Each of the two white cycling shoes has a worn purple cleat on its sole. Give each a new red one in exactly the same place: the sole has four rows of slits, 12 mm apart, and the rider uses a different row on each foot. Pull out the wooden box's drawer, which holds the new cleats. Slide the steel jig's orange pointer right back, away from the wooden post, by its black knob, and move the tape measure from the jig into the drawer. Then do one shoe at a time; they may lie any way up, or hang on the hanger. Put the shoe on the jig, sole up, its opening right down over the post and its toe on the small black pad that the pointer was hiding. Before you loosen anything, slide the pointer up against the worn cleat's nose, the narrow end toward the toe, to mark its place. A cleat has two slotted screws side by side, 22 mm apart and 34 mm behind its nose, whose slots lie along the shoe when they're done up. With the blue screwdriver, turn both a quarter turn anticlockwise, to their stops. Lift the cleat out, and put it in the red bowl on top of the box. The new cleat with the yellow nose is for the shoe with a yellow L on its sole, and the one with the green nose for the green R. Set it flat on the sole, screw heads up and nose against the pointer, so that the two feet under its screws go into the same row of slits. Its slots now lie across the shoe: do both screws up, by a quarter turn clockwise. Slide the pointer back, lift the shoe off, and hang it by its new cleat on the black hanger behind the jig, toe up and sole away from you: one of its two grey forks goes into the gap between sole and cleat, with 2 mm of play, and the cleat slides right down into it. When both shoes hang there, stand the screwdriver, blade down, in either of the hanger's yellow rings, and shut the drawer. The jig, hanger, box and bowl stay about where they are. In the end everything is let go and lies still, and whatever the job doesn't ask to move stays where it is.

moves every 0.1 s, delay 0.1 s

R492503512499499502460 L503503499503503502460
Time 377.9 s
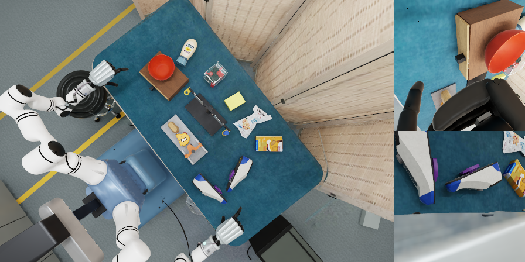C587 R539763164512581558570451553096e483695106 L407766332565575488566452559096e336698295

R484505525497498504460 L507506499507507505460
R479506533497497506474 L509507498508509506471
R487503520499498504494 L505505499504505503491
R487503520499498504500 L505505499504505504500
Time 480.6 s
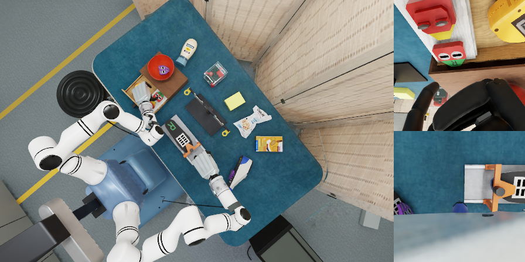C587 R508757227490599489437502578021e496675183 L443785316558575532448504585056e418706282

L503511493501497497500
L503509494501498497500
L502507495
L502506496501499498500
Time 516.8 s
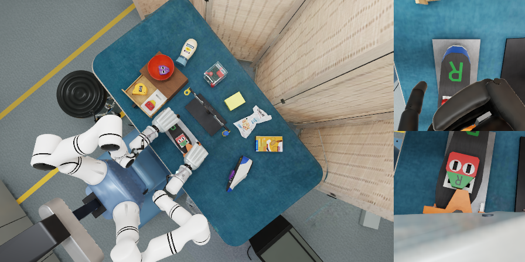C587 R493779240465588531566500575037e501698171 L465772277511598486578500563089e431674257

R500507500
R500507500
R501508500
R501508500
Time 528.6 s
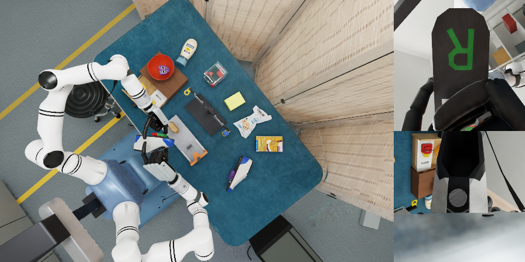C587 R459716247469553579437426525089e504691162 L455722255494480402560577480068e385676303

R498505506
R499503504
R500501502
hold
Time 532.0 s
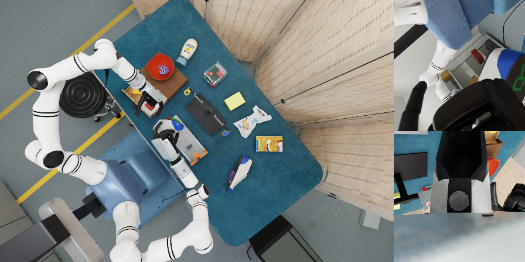C587 R471732267506569573426454550072e502688170 L448730282485519403565576505089e381669302

R511515517496506491490 L488507517512502499500
R511515517496506491490 L488507517513503499500
R514519522495507489490 L485509520516504499500
R510515518496505491490 L488507517512503499500
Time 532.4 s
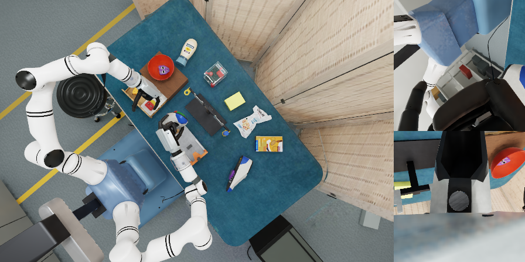C587 R477739274524571567426469559072e501687174 L443733289483538409568572517089e375666302

R510515518496506491490 L487508517512503499500
R514518522495508488490 L485509521516503499500
R511516517495506491490 L487507517513502499500
R510516517495505492490e496507509 L488508517512503499500
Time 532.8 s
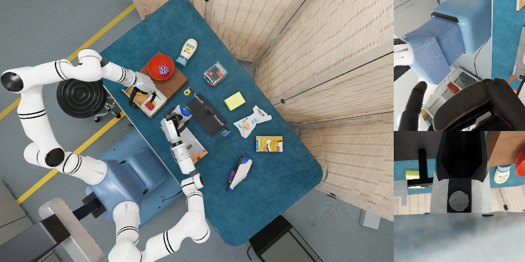C587 R482745282540570559428483568072e499687179 L439736296481555418571565527089e368661300

R513519522495507488490e494510512 L485510520515504499500e482494495
R511515518496506491490 L487507517513503499500
R508514515497505494490 L493503508506501500500
R512512517497505493490 L497501503
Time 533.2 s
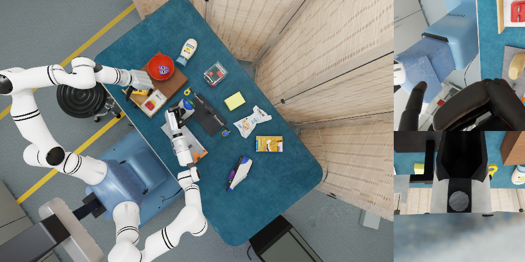C587 R487751289554567551433497574072e497690183 L436738302480567429574558534089e363659299

R511513516497504494490 L497501502
R507508511498502495490 L497501502
R507506508 L497501502
R508503508 L497501502
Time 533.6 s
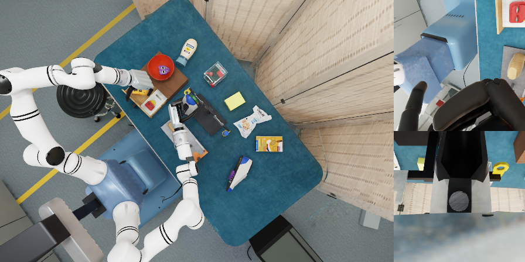C587 R491755294560565546437503577072e494693187 L436738302480568429574558535090e363659298

R509503507 L498501501
R506502506 L498501501
R505502506
R505502506
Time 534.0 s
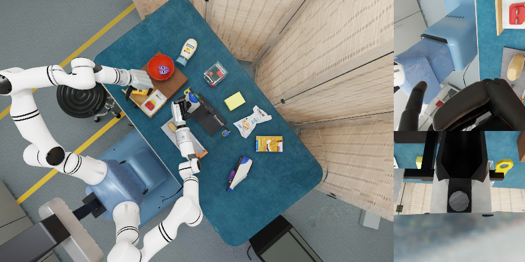C587 R494756297560565546437504578072e493694189 L435738302480568430573558535090e362659298

R506502505500501498490
R505502505
R503501503
hold
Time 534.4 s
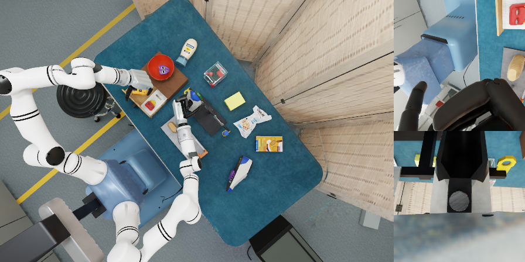C587 R496757299561564545438504578072e492695190 L435738302480568430573558535090e362659298

hold
hold
R503503501499500500490
R505504502498501501490
R504506502
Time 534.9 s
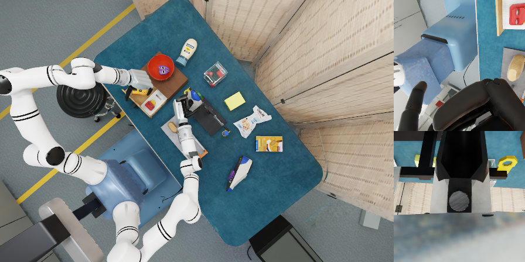C587 R496758299561565545438505578072e491695191 L435739302479568430573558535090e362659298

R501509502
R500512500
R500512500
R501513500
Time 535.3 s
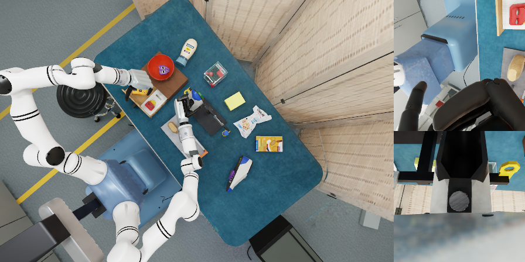C587 R497761300561566544438505579072e490698192 L435739302479568430573558535090e362659298

R500512500
R500510499
R501508499
R501508499
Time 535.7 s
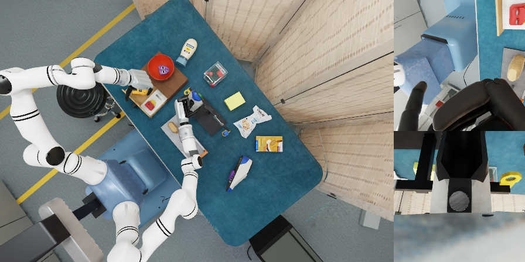C587 R497765300561566544438505579072e489702193 L435739302479568430573558535090e362659298

R500509500
R500509500
R500507499
R501503499
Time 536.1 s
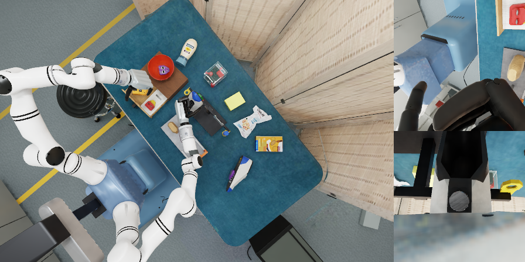C587 R497768300561566544438505579072e487704193 L435739302479568430573558535090e362659298

hold
hold
hold
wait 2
R500501499500500500517
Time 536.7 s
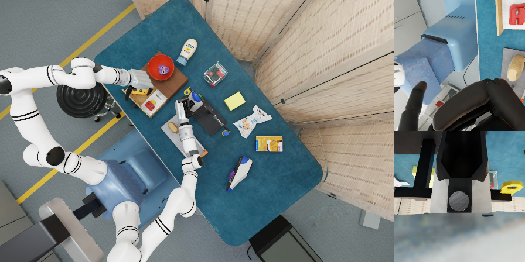C587 R497769300561565544438505579072e487705193 L435739302479568430573558535090e362659298

R500501499500500500517
R499500499500500500512
R498499499500500500505
R487487491
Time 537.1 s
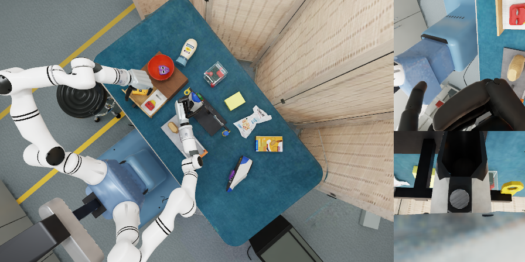C587 R497769299562565544438505578076e488704192 L435739302479568430573558535090e362659298

R478474483
R480469484499504506500
R491469488498509509500
R502469494498513511500
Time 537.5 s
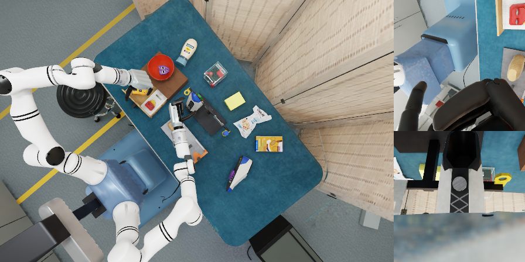C587 R491759294563566542441505581076e493696188 L435739302479568430573558535090e362659298

R506471497498515513500
R509470499498516512500
R508469500498516512500
R509468500499516511500
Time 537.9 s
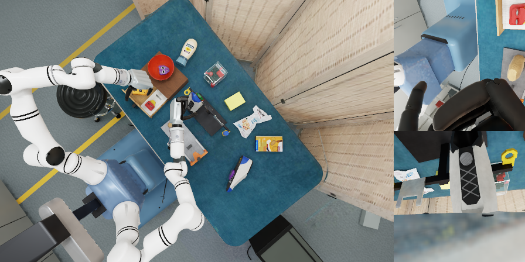C587 R494748293558577526460500592076e494685188 L435739302479568430573558535090e362659298

R510468500499516511500
R510469500498516511500
R510467500498516510500
R510468500499516509500
